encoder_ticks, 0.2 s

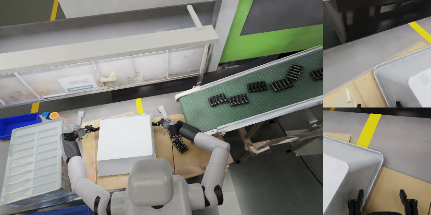R joints 64 31 -90 -75 96 20 -20, 593 -33 62, 59 40 -70, 40 -90 -17, 70. L joints -38 40 13 -44 -9 31 -55, 592 446 61, 59 -34 -73, -38 -92 12, 70. Camera -98 -19 1334, 54 -4 -84, -9 -100 -1
2777,2399,1021,1197,3137,2281,1818,70,1615,2507,2194,1550,1949,2397,1424,70

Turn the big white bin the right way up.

2772,2391,1016,1203,3128,2271,1822,70,1619,2502,2190,1554,1945,2394,1425,70
